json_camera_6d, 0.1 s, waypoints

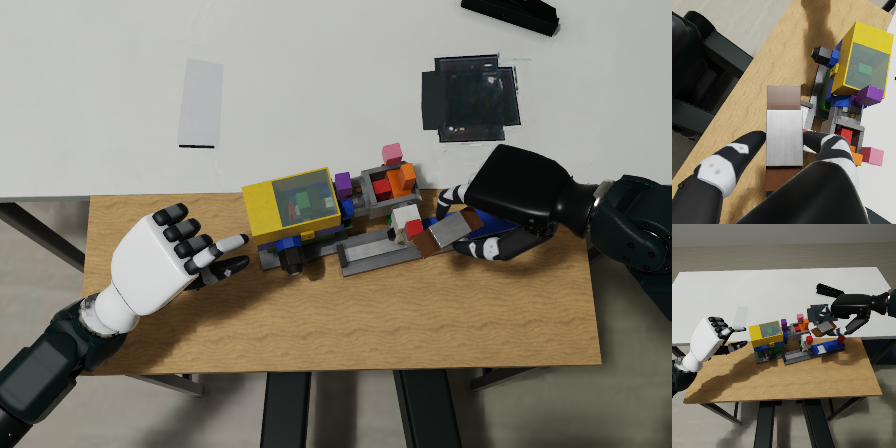R 127 8 795, -58 42 70, -49 -86 11, 27, tips 8 72 188, 24 120 186, 7 87 132, -14 98 127, -34 112 121. L -104 28 788, 95 -23 22, 7 -52 -85, 39, tips 10 97 186, 0 141 196, 15 94 146, 37 102 140, 57 114 131. Camera 1017, 0 -29 -96
{"right": {"position": [0.127, 0.008, 0.795], "rotation": [-0.651, 0.282, -0.704, -0.491, -0.865, 0.107], "gripper": 0.027, "thumb": [0.008, 0.072, 0.188], "index": [0.024, 0.120, 0.186], "middle": [0.007, 0.087, 0.132], "ring": [-0.014, 0.098, 0.127], "little": [-0.034, 0.112, 0.121]}, "left": {"position": [-0.104, 0.028, 0.788], "rotation": [-0.312, -0.825, 0.472, 0.074, -0.516, -0.853], "gripper": 0.039, "thumb": [0.010, 0.097, 0.186], "index": [0.000, 0.141, 0.196], "middle": [0.015, 0.094, 0.146], "ring": [0.037, 0.102, 0.140], "little": [0.057, 0.114, 0.131]}}

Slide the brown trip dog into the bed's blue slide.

{"right": {"position": [0.098, 0.001, 0.775], "rotation": [-0.625, 0.302, -0.719, -0.509, -0.857, 0.083], "gripper": 0.000, "thumb": [0.008, 0.072, 0.188], "index": [0.024, 0.120, 0.186], "middle": [0.007, 0.087, 0.132], "ring": [-0.014, 0.098, 0.127], "little": [-0.034, 0.112, 0.121]}, "left": {"position": [-0.078, 0.020, 0.782], "rotation": [-0.301, -0.841, 0.450, 0.086, -0.494, -0.865], "gripper": 0.045, "thumb": [0.010, 0.098, 0.185], "index": [0.000, 0.141, 0.196], "middle": [0.015, 0.094, 0.146], "ring": [0.037, 0.102, 0.140], "little": [0.057, 0.114, 0.131]}}
